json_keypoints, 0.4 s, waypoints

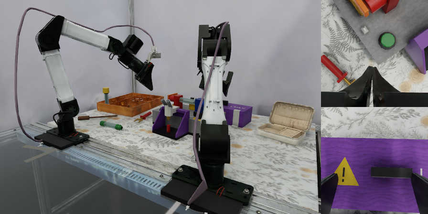R 565 -119 144, 86 -4 -50, -7 -100 -5, 91. L 336 120 180, 56 -54 -63, -69 -73 1, 2. Camera -482 -471 350, 81 53 -26, 55 -84 -1
{"right": {"points": [461.9, -114.2, 204.5, 569.3, -63.1, 146.8, 561.4, -173.9, 141.0]}, "left": {"points": [268.5, 184.8, 255.5, 328.3, 111.7, 180.6, 343.7, 128.0, 180.4]}}

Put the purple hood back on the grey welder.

{"right": {"points": [470.5, -128.5, 199.0, 580.4, -84.3, 139.9, 567.9, -195.2, 139.2]}, "left": {"points": [276.7, 189.0, 236.6, 335.2, 117.5, 159.3, 349.8, 132.6, 159.3]}}
